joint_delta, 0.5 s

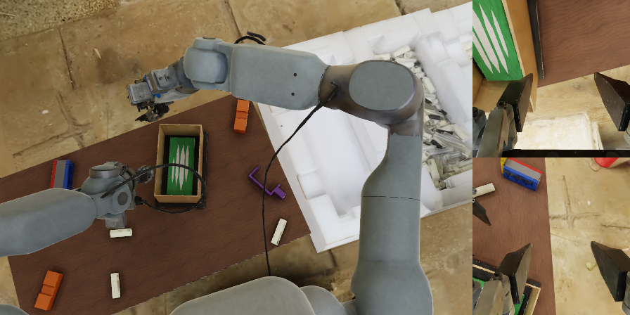R joints 38 69 -88 76 63 -12 -32, 600 101 430, 21 62 -76, 95 4 29, 56. L joints 132 54 -63 -110 47 -4 31, 498 145 292, 44 -15 -89, 31 95 0, 58. Camera 98 -5 1447, 29 -9 -95, -29 -96 0

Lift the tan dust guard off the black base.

R498501499495499503495501 L530534479493493548536501
